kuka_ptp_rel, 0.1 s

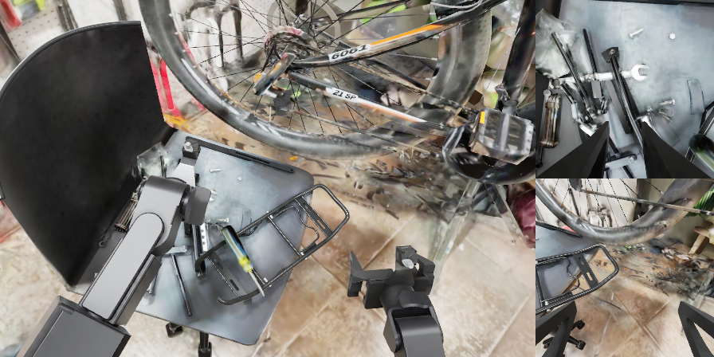R joints 4 5 -2 -104 -4 1 32, 444 -227 91, 93 1 -37, 1 -100 2, 99. L joints 40 -14 -38 75 27 13 -75, 570 124 99, 45 -9 -89, -31 -95 -6, 31. Camera 156 42 826, 53 -9 -84, -8 -100 5

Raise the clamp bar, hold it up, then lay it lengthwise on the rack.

R: GRIP(99.3)
L: PTP_REL {A1 -0.04, A2 0.58, A3 -0.30, A4 -0.26, A5 -0.44, A6 4.29, A7 0.08}
L: GRIP(30.7)
